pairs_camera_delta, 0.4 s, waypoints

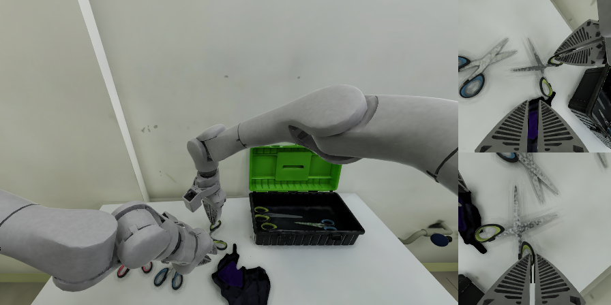R -59 262 710, 4 83 55, -75 -34 56, 5. L -57 310 560, 27 55 79, 68 -69 25, 17. Base. Camera 626, -1 -86 -50

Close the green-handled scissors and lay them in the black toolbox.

R: position x=+10 y=-1 z=-2 rotation rx=+0.1 ry=+7.8 rz=+4.9 grip=-5 | L: position x=-2 y=-2 z=+6 rotation rx=+0.0 ry=+0.2 rz=-0.1 grip=-1 | base forward=+0 left=+0 turn_left=+0.1
